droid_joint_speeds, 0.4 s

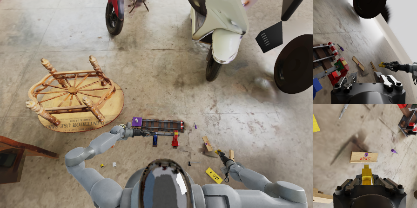R joints -63 3 -32 97 -29 -14 9, 317 -484 168, 60 5 -80, 70 45 56, 22. L joints 11 -40 58 -76 -90 20 45, 440 41 289, 8 -93 -36, -53 -35 78, 40. Camera 46 17 1541, 47 1 -88, 0 -100 -1

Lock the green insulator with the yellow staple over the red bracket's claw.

[0.00, 0.04, 0.00, 0.09, -0.07, 0.00, 0.17, 1.00, 0.12, -0.04, -0.03, 0.11, -0.23, 0.05, 0.15, 0.59]
